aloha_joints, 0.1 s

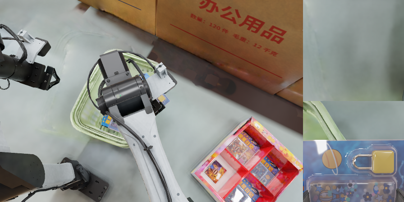R joints 52 117 127 -85 22 71, 318 99 249, 45 -4 -89, -36 -92 -14, 67. L joints 51 89 91 -78 13 39, 229 421 237, 32 5 -94, 18 -98 1, 82. Camera 147 -5 783, 30 16 -94, 48 -87 0
[0.887, 1.550, 1.591, -1.362, 0.221, 0.677, 0.84, 0.900, 2.041, 2.219, -1.477, 0.383, 1.247, 0.68]

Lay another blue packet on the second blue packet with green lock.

[0.887, 1.550, 1.591, -1.362, 0.221, 0.677, 0.84, 0.842, 1.884, 2.040, -1.390, 0.374, 1.351, 0.57]
